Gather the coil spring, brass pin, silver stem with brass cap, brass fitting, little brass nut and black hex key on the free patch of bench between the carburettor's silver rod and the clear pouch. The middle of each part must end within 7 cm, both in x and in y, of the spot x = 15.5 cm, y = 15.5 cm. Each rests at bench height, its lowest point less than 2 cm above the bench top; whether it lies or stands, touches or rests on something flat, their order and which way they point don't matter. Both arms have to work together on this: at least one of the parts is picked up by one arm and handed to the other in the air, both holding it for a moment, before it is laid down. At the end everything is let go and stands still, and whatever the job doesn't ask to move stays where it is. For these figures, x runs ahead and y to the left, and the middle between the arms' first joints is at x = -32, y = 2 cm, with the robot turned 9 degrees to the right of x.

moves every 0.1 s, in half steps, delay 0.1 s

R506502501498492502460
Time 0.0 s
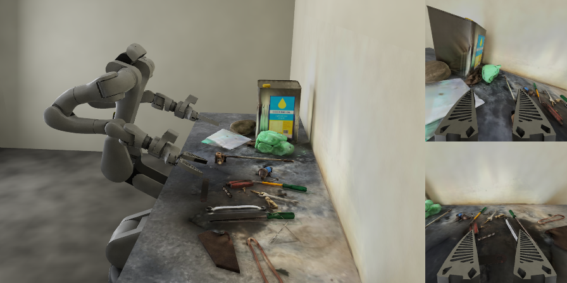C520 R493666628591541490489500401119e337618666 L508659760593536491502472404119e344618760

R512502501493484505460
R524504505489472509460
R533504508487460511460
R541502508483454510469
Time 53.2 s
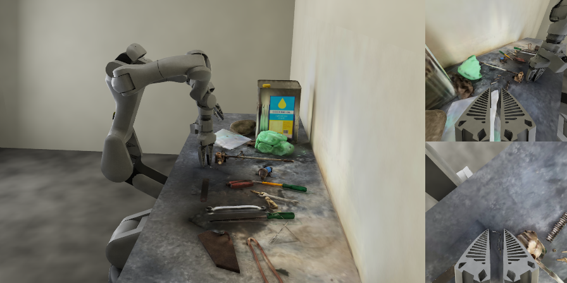C520 R491700713500600500567500574037e486570643 L511659784550558436421500439026e384599827

hold
hold
R502502500
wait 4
R502502500500500500462
R502502500500500500462
R500502500500500500479
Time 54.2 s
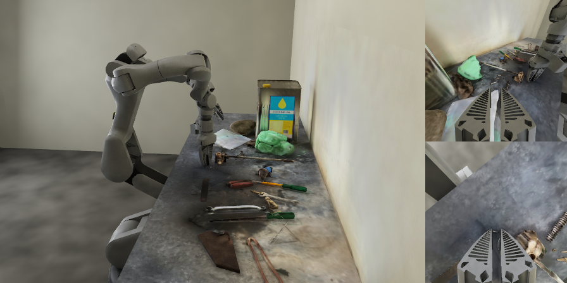C520 R492700713500600500567500574022e486569643 L511659784550558436421500439026e384599827

R500502500500500500479
R500502500500500500479
R500490500
R500478500
R500458500
R498442504
R500460504
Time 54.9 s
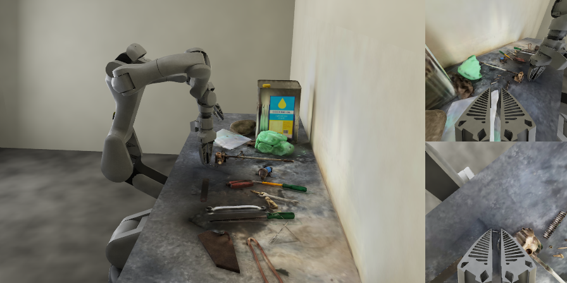C520 R491695712500600499567500574022e486567643 L511659784550558436421500439026e384599827

R502484502
R498494502
R498496502
R496496502
R498496502
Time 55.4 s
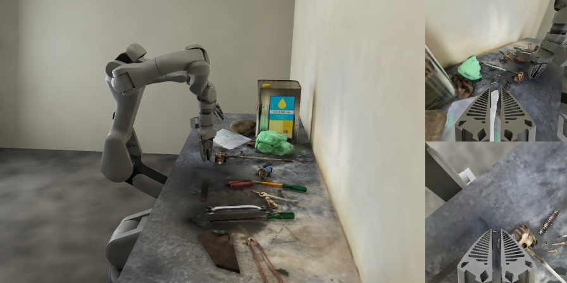C520 R492692712500600499567500574022e485564642 L511659784550558436421500439026e384599827

hold
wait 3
R503480506502508500490
R507462511504518500490
R530446523506532501490
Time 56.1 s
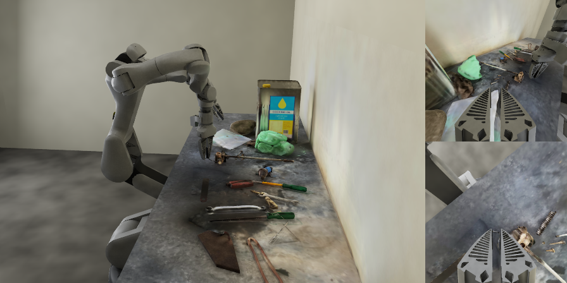C520 R491689714499600501570500572022e485563642 L511659784550558436421500439026e384599827

R546436539508542501490
R572452560510550501490
R585476575510552503490
R587496588510552503490e509572571
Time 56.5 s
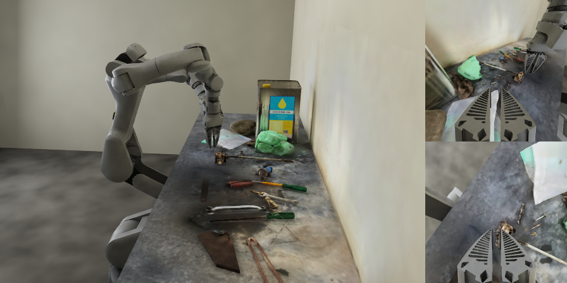C520 R502677725499600508588497547022e485565645 L511659784550558436421500439026e384599827

R585506593508550505490e501580587
R574526584507550507490
R570536584510550505490
R546560559508546505490
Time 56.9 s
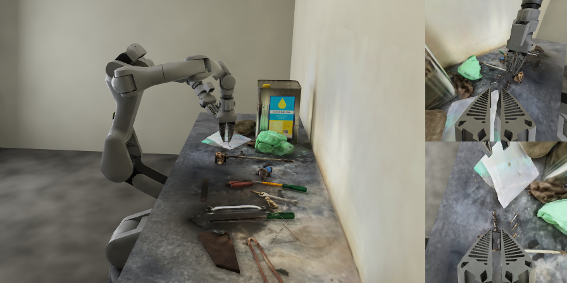C520 R520678744501599516599497512022e485578661 L511659784550558436421500439026e384599827

R526580539508542505490
R506576519504528504490
R497564506502518504490
R494544501502510502490
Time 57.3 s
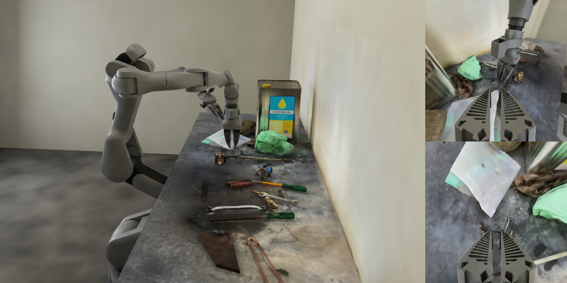C520 R526690751504598520599499487022e481592671 L511659784550558436421500439026e384599827

R494536495
R496522496
R500512496
R502508496
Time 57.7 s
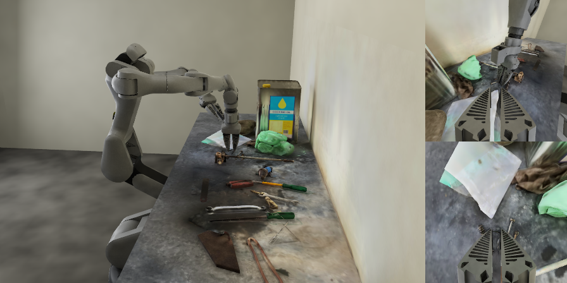C520 R525695752503598521599500484022e480596672 L511659784550558436421500439026e384599827

R503508494
R501506494
R501506494
R503504494
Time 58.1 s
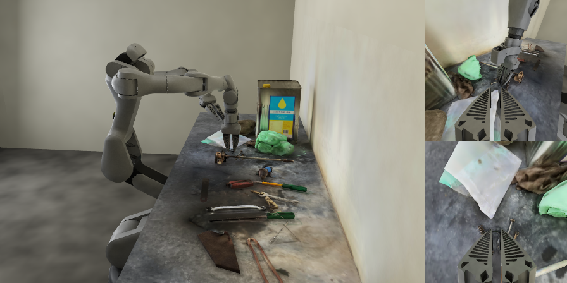C520 R525695752503598521599500484022e480596672 L511659784550558436421500439026e384599827

R503504494
hold
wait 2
R500500500498500500514
R500498500500500500510
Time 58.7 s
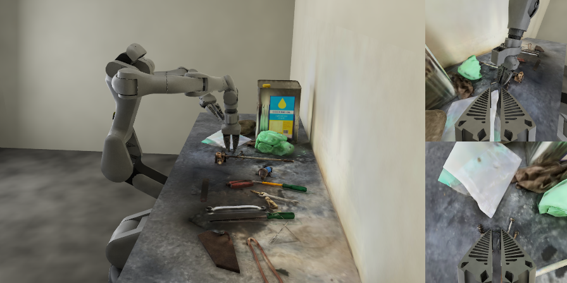C520 R526696751504598521599500484022e480596672 L511659784550558436421500439026e384599827

R500476500500500500509
R500456500
R498424500
R498404496
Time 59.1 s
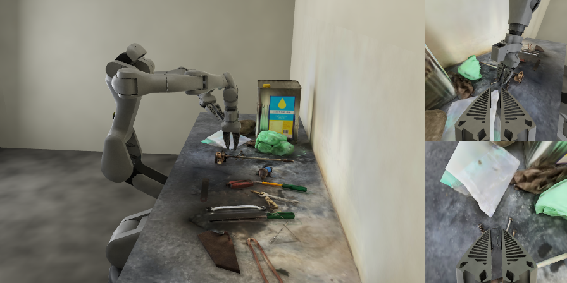C520 R526690751504598520599499484029e481593670 L511659784550558436421500439026e384599827

R501400468
R500404444
R506430442
R507452456e511444453
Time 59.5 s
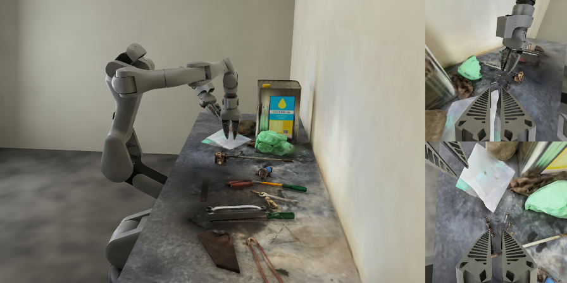C520 R525673744503598520599500484029e484583663 L511659784550558436421500439026e384599827

R502474480e505458474
R512482497
R502496502
hold
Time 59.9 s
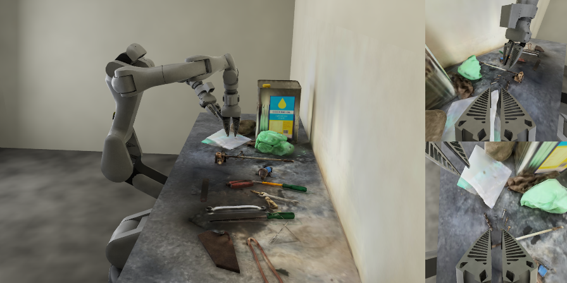C520 R525668740504598520599500484029e486577658 L511659784550558436421500439026e384599827

hold
hold
hold
hold
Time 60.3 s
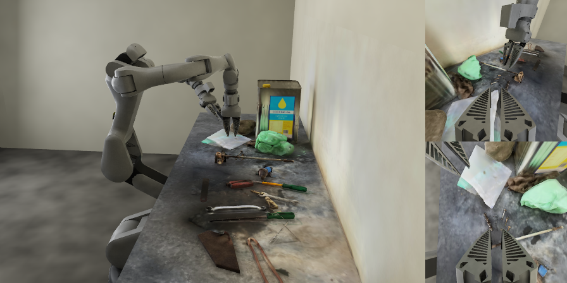C520 R525668740504598520599500484029e486576658 L511659784550558436421500439026e384599827

hold
hold
hold
hold
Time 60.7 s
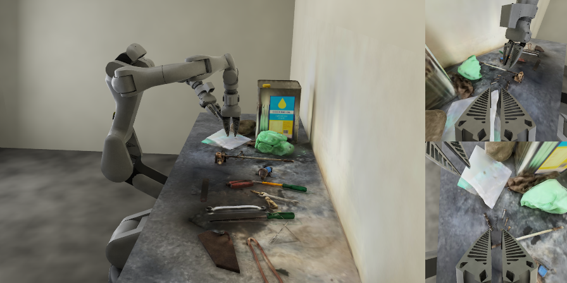C520 R525668740504598520599500484029e486576658 L511659784550558436421500439026e384599827

hold
hold
hold
hold
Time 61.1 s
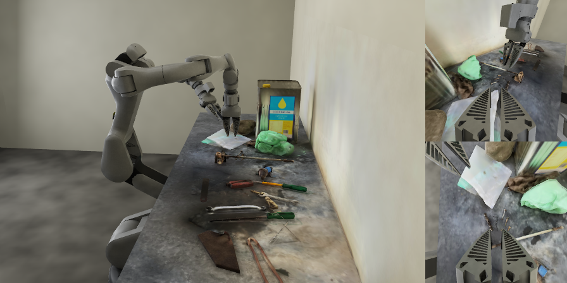C520 R525668740504598520599500484029e486576658 L511659784550558436421500439026e384599827

done
